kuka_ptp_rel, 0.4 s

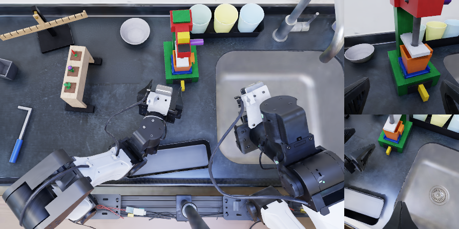R joints 23 51 67 -68 1 0, 216 -160 254, 56 23 -80, 38 -92 0, 0. L joints -48 91 25 53 -33 -4, 328 20 125, 95 -24 -22, -25 -97 -3, 81. Camera 60 0 885, 24 0 -97, 1 -100 0

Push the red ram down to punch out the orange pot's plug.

L: PTP_REL {A1 11.59, A2 -4.19, A3 -1.44, A4 -5.62, A5 24.62, A6 6.02}
L: GRIP(74.6)
